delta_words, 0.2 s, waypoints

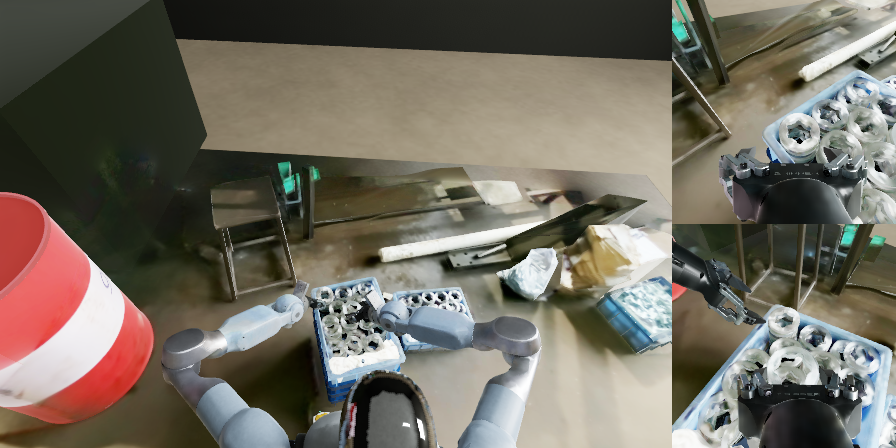R 81 1238 611, -40 79 46, 75 0 66, 72. L -74 1270 681, 25 79 57, 91 1 -41, 94. Camera 1782, 1 76 65, 100 -1 0

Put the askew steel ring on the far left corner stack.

R left 17 down 9 away 17 tipaway 0 close 40 L left 19 up 15 near 24 tipaway 0 open 4
